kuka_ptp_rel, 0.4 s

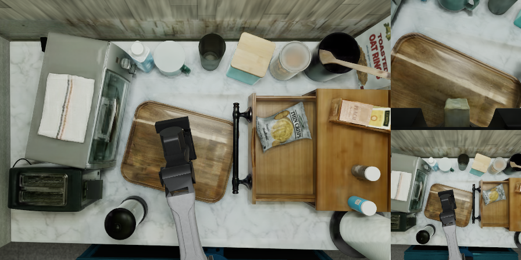R joints 11 127 126 -64 3 -1, 482 86 149, 42 2 -91, 18 -98 6, 29. Camera 510 38 1059, 4 1 -100, 1 -100 -1

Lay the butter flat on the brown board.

PTP_REL {A1 3.71, A2 5.59, A3 3.38, A4 0.99, A5 1.79, A6 8.25}
GRIP(23.5)
